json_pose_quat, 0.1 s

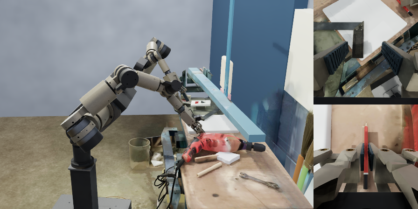R 727 -119 20, 67 1 -74, 1 -100 0, 6. L 605 138 109, 54 -29 -79, -48 -88 0, 57. Base. Camera 693 -1762 782, -12 93 -34, 99 13 0
{"right": {"position": [0.727, -0.119, 0.020], "rotation": [0.002, -0.933, -0.002, -0.359], "gripper": 0.006}, "left": {"position": [0.605, 0.138, 0.109], "rotation": [0.078, 0.916, -0.234, 0.315], "gripper": 0.057}, "base": [0.000, 0.000, 0.000]}

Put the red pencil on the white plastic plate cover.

{"right": {"position": [0.727, -0.112, 0.031], "rotation": [0.000, -0.934, -0.002, -0.358], "gripper": 0.000}, "left": {"gripper": 0.058}}
